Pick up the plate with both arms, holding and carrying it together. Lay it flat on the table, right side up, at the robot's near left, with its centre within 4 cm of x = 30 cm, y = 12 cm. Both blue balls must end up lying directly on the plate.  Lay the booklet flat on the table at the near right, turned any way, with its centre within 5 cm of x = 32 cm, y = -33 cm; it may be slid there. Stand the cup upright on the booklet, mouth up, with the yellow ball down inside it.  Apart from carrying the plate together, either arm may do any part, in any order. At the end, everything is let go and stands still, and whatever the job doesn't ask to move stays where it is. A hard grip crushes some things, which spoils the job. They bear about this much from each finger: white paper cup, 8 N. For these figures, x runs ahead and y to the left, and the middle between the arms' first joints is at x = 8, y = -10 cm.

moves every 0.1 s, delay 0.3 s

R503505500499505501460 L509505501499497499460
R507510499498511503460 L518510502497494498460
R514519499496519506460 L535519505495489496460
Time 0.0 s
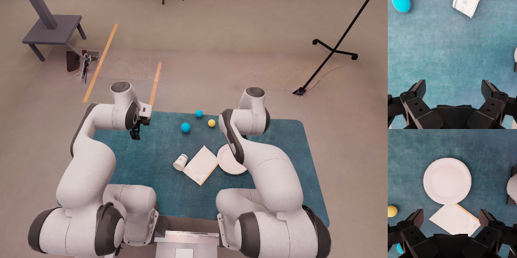C558 R557730382500600497499497400085e554643266 L433726389499600504495504400085e430645268

R518524500495525507460 L544524508494485495460
R521530499494530508460 L553528508492483495460
R521531499494533509467 L556529508492482495467
R522532498494533509476 L557529509492482494475
R522531499494533509484 L556529509492481494484
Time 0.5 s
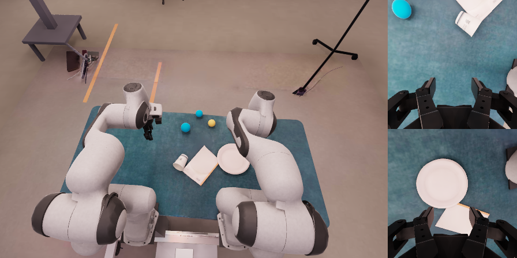C558 R563738381490599493466490406051e553641271 L448734390505600496514495401051e431642277

R522532498494533509493 L555529508492481494493
R522532497494533509500 L557529509492482494500
R522531496494533509500 L557529508492482493500
R521531497494533509500 L556530509492481494500
R522532495494534509500 L556530509493481494500
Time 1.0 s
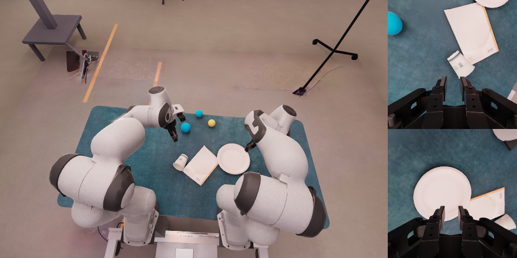C558 R574755379468595495421470446022e555637285 L478750392518597484546478414022e435637299

R522532494494534509500 L557530508493482494500
R520529494495530508500 L557529508492481493500
R518526496495527507500 L557530509492481494500
R513520498496520505500 L553528509493483494500
R509514498498514504500 L550526508493484495500
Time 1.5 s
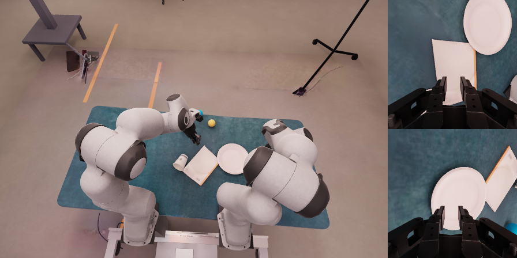C558 R586771375453588511412452506022e561636299 L507766394535591479569460439022e441639321

R505505500499507502500 L536518506495488496500
R502501500 L526513506497492497500
L512505503498495498500
L504501501
hold
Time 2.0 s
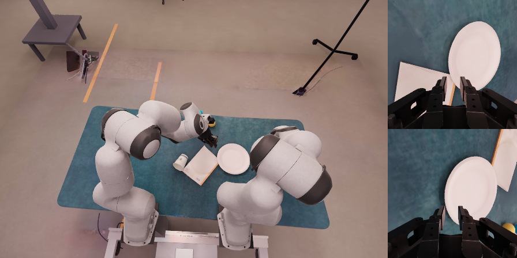C558 R591779373451585520422447532022e566636307 L531778397547586479578448465022e449647340

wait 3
R497510501 L503510499
R493520502 L506520499
R489531502 L510532499
R488534504 L512534500
R490526505 L511525500
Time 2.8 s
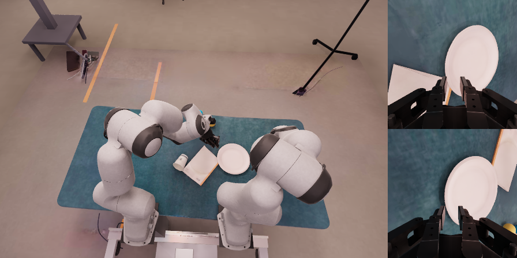C558 R590781374451585520422447532022e566637309 L533781397549585479579447469022e451649343

R492519505 L510517500
R495511504 L508511500
R495510503 L507511499
R496508502 L505509500
R497506502 L504506500
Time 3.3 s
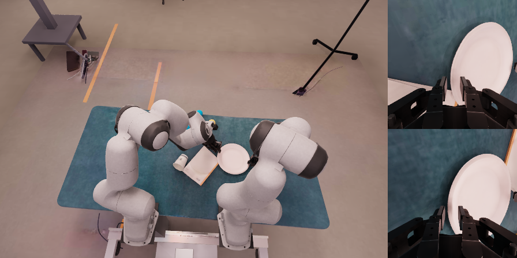C558 R585794375451585519422447532022e570640324 L538794395549585479579447469022e455656352

R500502501501500500478 L503502501501500500478
R501501501501500500478 L502501501501500500478
R500501500500500500482 L501501501500500500481
R499501500500500500490 L501501500500501500490
R497500500 L502500499500501500494
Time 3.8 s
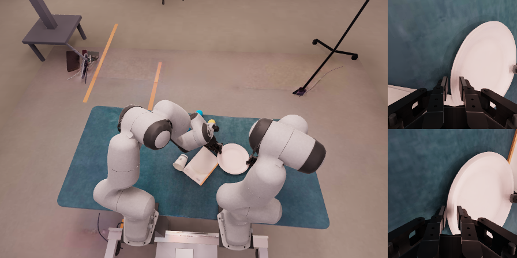C558 R583796376451585520421447532014e570641327 L539797395549585480579447469015e456658354

R498500500 L502501499500500500494
R498500500 L502501499500500500494
R498500500 L502501499
R498500500 L502501499
R498500500 L502500499
R498500500 L502500499
R498500500 L502500499
R498500500 L502500499
R498500500 L502500499
R498500500 L502500499
R496490501 L500490499
R494480501 L498480500
R490463502 L494463501
R487455501 L492455500
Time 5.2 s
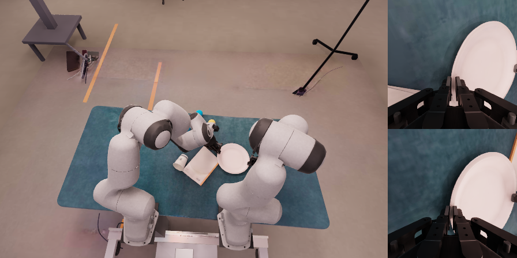C558 R584796376451585520421448532005e569641325 L539797395549585480579447468006e456657352

R480456504 L484456501499499500494
R474461506500498501496 L477461502
R460475512499496501496 L462476504499497500494
R451485516499495500496 L453485506499495500494
R444496518499494500496 L446496507500494500494
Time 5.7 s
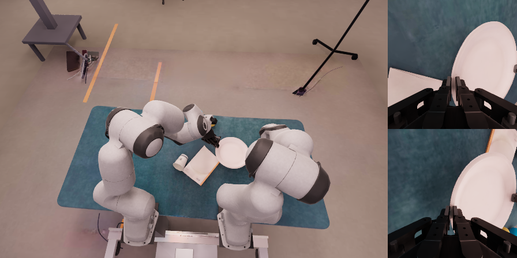C558 R578778378451585520421447531005e563636305 L533778397549585481579447469006e450648341

R446499519501495500496 L448498508500495499494
R447500518501495500496 L449498507500495499494
R446501517500494500496 L449498506500495499494
R445500513500494500496 L448497501500495499494
R445500508500495500496 L448497497500495499494
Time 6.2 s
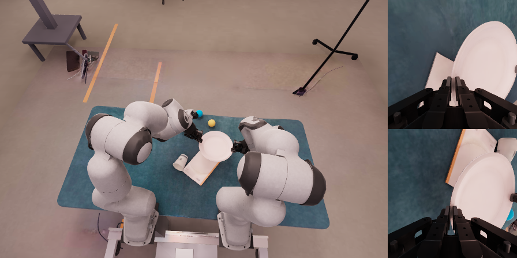C558 R554772387449585515419447524004e558636300 L507773403550585485582448476006e442642331

R445499500500496500496 L449497491501496499494
R445499496501496500496 L449498487501496500494
R446499488501497501496 L451497481500497500494
R447500484500497500496 L452497477500498499494
R450499477 L454497472500498499494
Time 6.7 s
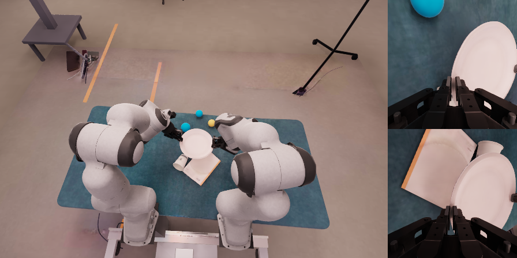C558 R526772392448585510417447517004e554636305 L478773403552585490583447484006e436639324

R451498474 L456498468
R453498470501499500496 L459497466
R454498470 L459498465499499499494
R454498470501499501496 L459498465
R454498470501499501496 L459498465500499499494
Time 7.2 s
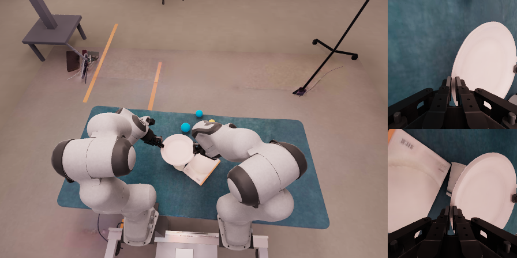C558 R499773382448585508416447514004e550636303 L452773391552585492584448487006e431637312

R453500471 L459500466
R453503472501498500496 L459502465500499499494
R462515478 L468515472
R471525485 L478525480
R482535493 L488536489
